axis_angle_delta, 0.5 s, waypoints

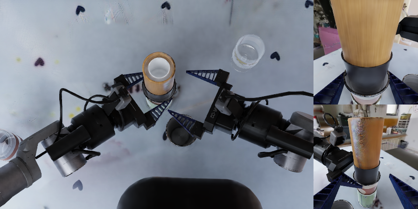R 377 -43 183, 40 91 -12, 92 -40 1, 103. L 402 8 133, 58 -81 -11, -81 -59 2, 82. Camera 127 8 1145, 22 1 -98, 2 -100 0

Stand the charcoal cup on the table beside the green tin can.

right position: 2.4 5.2 -0.7; rotation: 0.94 0.30 -0.15 0.2; gripper: 9.9
left position: 0.0 0.0 0.0; rotation: 0.73 0.66 -0.15 0.1; gripper: 6.6
